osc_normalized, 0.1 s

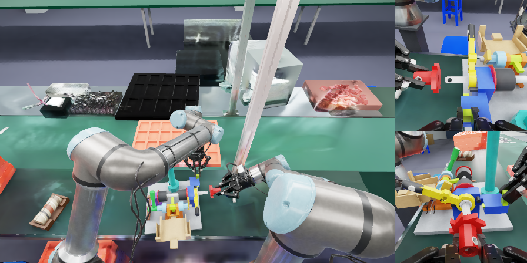R 404 -60 79, -16 83 -54, 99 14 -8, 27. L 474 40 99, -67 -9 -73, -14 99 0, 14. Camera -59 10 974, 68 4 -73, 5 -100 0

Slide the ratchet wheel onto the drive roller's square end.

[0.000, 0.003, -0.005, 0.000, 0.000, 0.000, 1.00, 0.000, 0.000, 0.000, 0.000, 0.000, 0.000, 1.00]
